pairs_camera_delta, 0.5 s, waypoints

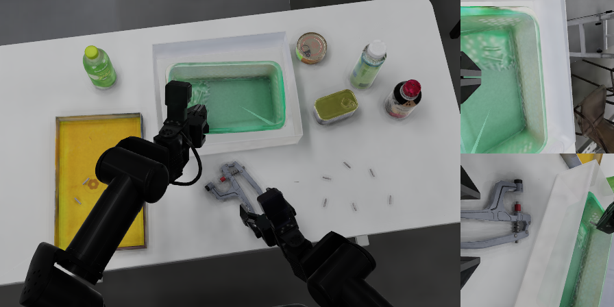R 61 110 1348, -40 -45 80, 85 -51 14, 64. L -70 -95 1344, 25 -46 85, 97 16 -20, 3. Camera 1368, 0 -27 -96

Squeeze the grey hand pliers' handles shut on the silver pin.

R: position x=+0 y=+0 z=+0 rotation rx=-0.1 ry=+0.0 rz=+0.0 grip=-1 | L: position x=+5 y=-10 z=+27 rotation rx=-0.3 ry=-2.8 rz=-3.1 grip=-3
